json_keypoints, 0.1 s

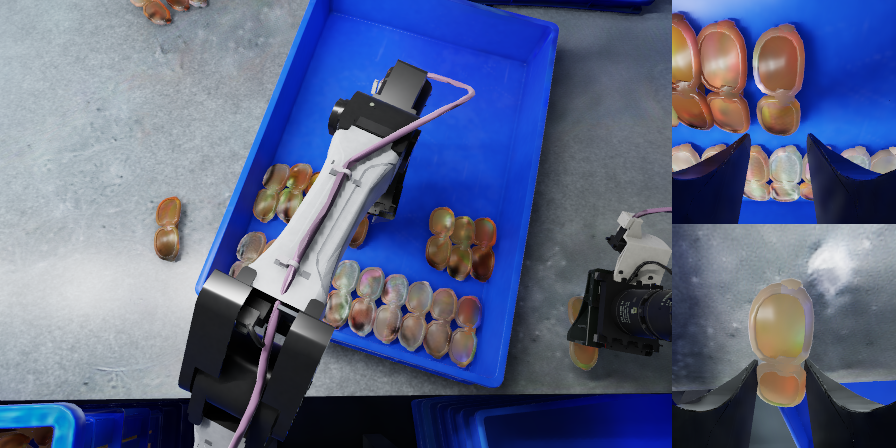R 226 -370 53, 20 3 -98, -17 -98 -7, 34. L 407 -49 70, 19 -6 -98, -28 -96 0, 42. Camera 163 17 706, 33 -4 -94, -1 -100 4
{"right": {"points": [202.0, -374.4, 170.9, 230.0, -343.6, 55.2, 221.1, -396.9, 51.5]}, "left": {"points": [384.2, -41.8, 188.1, 398.4, -78.7, 70.6, 415.7, -18.8, 70.4]}}

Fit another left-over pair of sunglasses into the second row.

{"right": {"points": [214.5, -363.7, 252.9, 249.5, -347.2, 137.3, 241.4, -389.6, 136.9]}, "left": {"points": [385.3, -18.6, 262.0, 408.3, -57.0, 146.4, 422.3, 3.8, 145.8]}}
